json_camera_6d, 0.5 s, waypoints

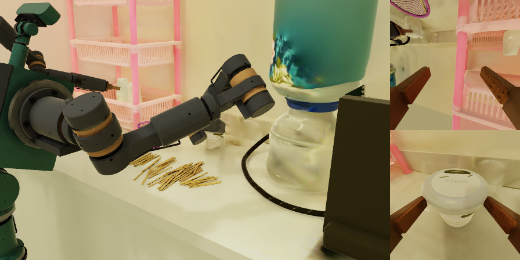R 63 -7 1394, 32 11 94, 94 11 -33, 70. L -317 -165 1408, 78 10 62, -59 -20 78, 61. Camera 507, 0 -95 -31
{"right": {"position": [0.063, -0.007, 1.394], "rotation": [0.138, -0.988, 0.071, 0.937, 0.107, -0.334], "gripper": 0.070}, "left": {"position": [-0.317, -0.165, 1.408], "rotation": [-0.204, 0.975, 0.092, -0.592, -0.198, 0.781], "gripper": 0.061}}

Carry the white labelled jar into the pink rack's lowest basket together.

{"right": {"position": [0.054, -0.007, 1.395], "rotation": [0.130, -0.989, 0.074, 0.944, 0.101, -0.314], "gripper": 0.030}, "left": {"position": [-0.142, -0.127, 1.398], "rotation": [-0.316, 0.949, -0.009, -0.506, -0.161, 0.847], "gripper": 0.060}}
